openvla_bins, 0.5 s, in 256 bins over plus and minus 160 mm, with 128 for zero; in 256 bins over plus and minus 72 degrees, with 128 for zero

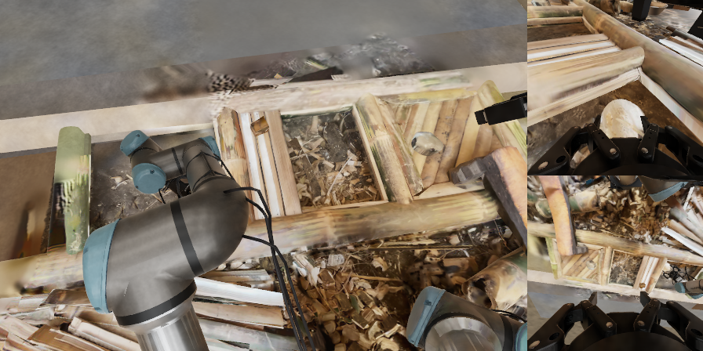R 400 -110 576, -16 3 99, -94 30 -16, 88. L -182 89 1091, 52 58 63, -35 82 -46, 80. Camera 1041, 0 -49 -87

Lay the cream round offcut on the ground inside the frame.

128 128 128 128 128 128 255 129 133 136 128 128 128 116
